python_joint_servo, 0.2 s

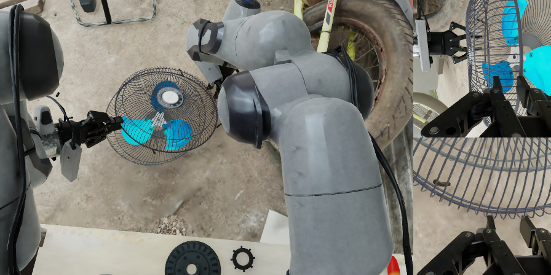R joints 11 71 5 -72 18 134 53, 642 20 19, -19 27 -94, 82 57 0, 36. L joints 0 44 30 -134 -101 100 78, 460 271 137, 51 -72 -48, -28 39 -88, 24. Camera 65 -61 989, 39 9 -92, 7 -100 -6
right.servo_j([0.195, 1.236, 0.089, -1.255, 0.320, 2.343, 0.933])
right.gripper.move(0.036)
left.servo_j([-0.004, 0.773, 0.526, -2.337, -1.761, 1.744, 1.364])
left.gripper.move(0.024)

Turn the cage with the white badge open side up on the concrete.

right.servo_j([0.194, 1.234, 0.095, -1.257, 0.319, 2.336, 0.930])
left.servo_j([0.016, 0.816, 0.502, -2.296, -1.769, 1.718, 1.374])
